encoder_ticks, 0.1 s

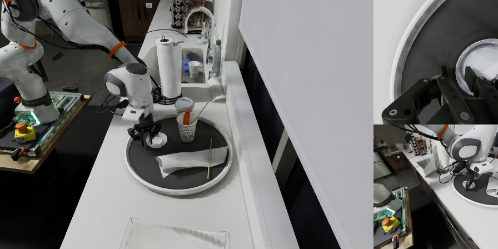R joints -6 30 -13 -108 9 137 35, 605 -194 45, -1 -1 -100, 86 52 -1, 33. Camera 865 -895 755, -10 76 -64, 99 13 0
1982,2385,1905,820,2150,3606,2444,33

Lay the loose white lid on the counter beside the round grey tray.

1981,2378,1910,805,2156,3616,2436,0
